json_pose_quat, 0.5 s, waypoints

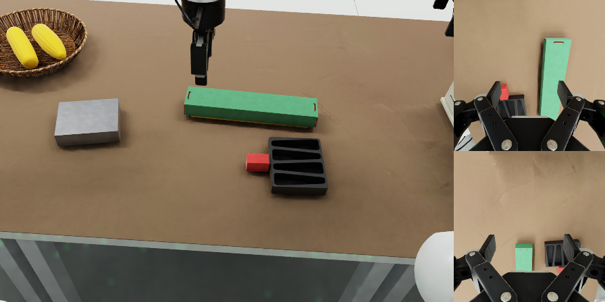R 472 -405 289, -1 0 -100, -100 6 1, 87. L 444 23 177, 2 -1 -100, 100 -6 2, 84. Camera -246 -17 721, 66 -1 -75, 3 -100 4
{"right": {"position": [0.472, -0.405, 0.289], "rotation": [0.001, 0.686, -0.727, -0.002], "gripper": 0.087}, "left": {"position": [0.444, 0.023, 0.177], "rotation": [0.009, 0.729, 0.685, 0.003], "gripper": 0.084}}

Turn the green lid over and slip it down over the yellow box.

{"right": {"gripper": 0.088}, "left": {"position": [0.430, 0.036, 0.186], "rotation": [0.001, 0.728, 0.686, -0.001]}}
